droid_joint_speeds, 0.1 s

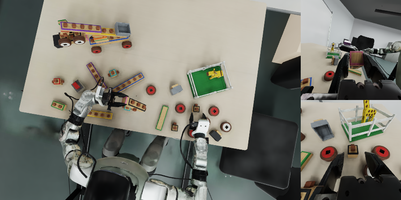R joints 3 -63 3 -6 60 17 4, 317 -280 48, 86 14 -49, 16 -99 0, 51. L joints -32 46 -17 10 -69 11 -66, 292 63 190, 16 -94 29, -96 -8 27, 31. Camera 268 -50 935, 7 1 -100, 25 -97 0

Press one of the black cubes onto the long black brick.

[-0.37, 0.17, 0.24, 0.32, -0.15, 0.02, 0.05, 0.37, 0.00, 0.00, 0.00, 0.00, 0.00, 0.00, 0.00, 1.00]
